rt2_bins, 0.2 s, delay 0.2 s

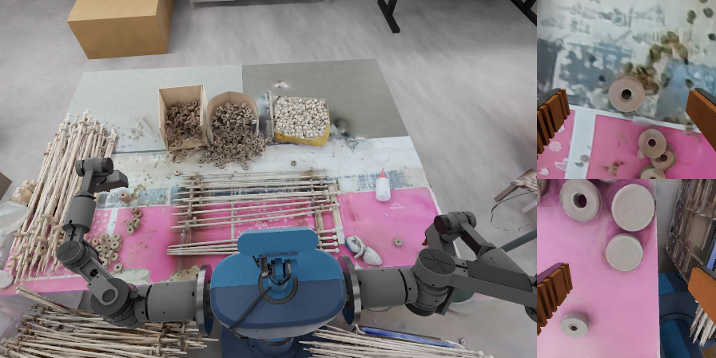R 194 -607 56, -1 0 -100, -99 13 1, 68. L 547 642 104, 32 6 -95, 21 -98 1, 68. Camera -179 25 1212, 55 -3 -84, -6 -100 -1

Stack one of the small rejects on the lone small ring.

0 129 128 124 128 128 128 78 128 128 128 128 128 128 2
